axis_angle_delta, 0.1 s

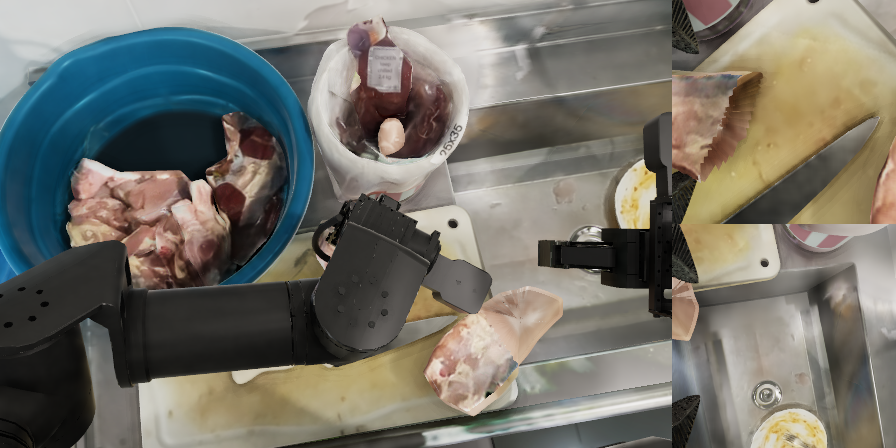R 306 -282 163, 30 -6 -95, -19 -98 1, 95. L 371 -20 43, 17 5 -98, -80 59 -11, 95. Camera 167 42 854, 30 -5 -95, -17 -99 0

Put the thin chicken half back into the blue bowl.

right position: 0.0 0.0 0.0; gripper: 9.5
left position: 0.1 0.0 -0.7; rotation: -0.13 0.89 0.43 0.4; gripper: 9.4
